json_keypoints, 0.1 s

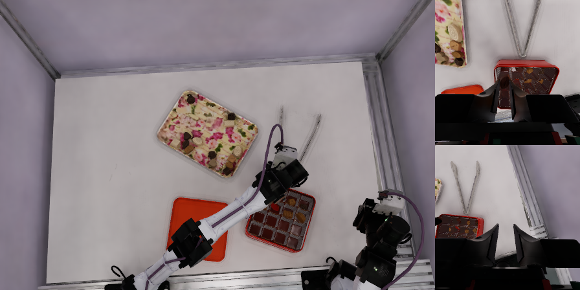R 191 -385 193, 78 -24 -58, -29 -96 0, 37. L 289 -127 100, 37 -15 -92, -39 -92 -1, 25. Camera 32 60 1455, 29 -2 -96, -7 -100 0
{"right": {"points": [97.3, -356.8, 262.4, 199.4, -357.8, 193.0, 182.5, -412.6, 192.8]}, "left": {"points": [244.5, -109.5, 210.1, 280.8, -147.4, 99.9, 298.0, -106.3, 100.5]}}

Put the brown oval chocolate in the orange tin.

{"right": {"points": [97.1, -357.0, 262.5, 199.3, -357.8, 193.2, 182.2, -413.1, 192.8]}, "left": {"points": [244.4, -110.1, 208.4, 283.3, -138.3, 97.7, 293.3, -114.9, 98.2]}}
